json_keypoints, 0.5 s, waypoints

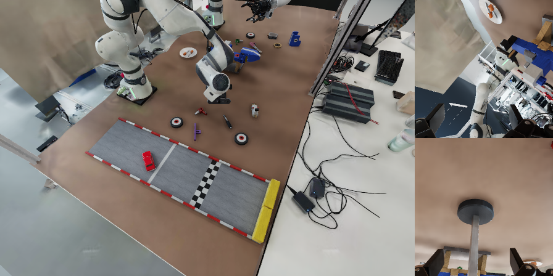R 470 -337 104, -33 63 -71, -88 -47 -1, 88. L 375 213 286, -61 -78 -14, 65 -39 -65, 87. Camera 846 -1128 869, -28 48 -83, 87 49 -2
{"right": {"points": [508.9, -412.9, 188.3, 517.3, -312.2, 103.9, 421.8, -362.8, 103.3]}, "left": {"points": [448.6, 306.0, 302.6, 409.5, 191.7, 250.9, 340.1, 234.1, 321.2]}}

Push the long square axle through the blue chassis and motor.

{"right": {"points": [493.8, -418.4, 188.6, 496.6, -326.9, 104.3, 434.6, -348.6, 104.2]}, "left": {"points": [448.9, 305.8, 302.9, 409.8, 191.4, 251.1, 340.3, 233.9, 321.5]}}
